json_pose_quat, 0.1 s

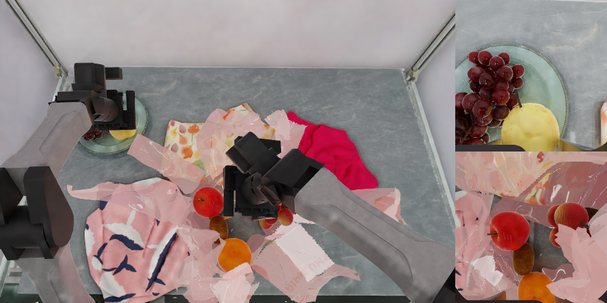R 236 -1 137, 14 30 -94, 5 -95 -29, 62. L 500 328 66, 51 3 -86, 5 -100 -1, 73. Camera 74 25 801, 43 0 -90, 1 -100 0
{"right": {"position": [0.236, -0.001, 0.137], "rotation": [0.150, -0.986, -0.012, -0.074], "gripper": 0.062}, "left": {"position": [0.500, 0.328, 0.066], "rotation": [0.009, -0.965, -0.022, -0.263], "gripper": 0.073}}

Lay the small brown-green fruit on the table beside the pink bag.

{"right": {"position": [0.239, 0.006, 0.138], "rotation": [0.159, -0.984, -0.013, -0.077]}, "left": {"position": [0.500, 0.328, 0.068], "rotation": [0.012, -0.965, -0.024, -0.262], "gripper": 0.074}}
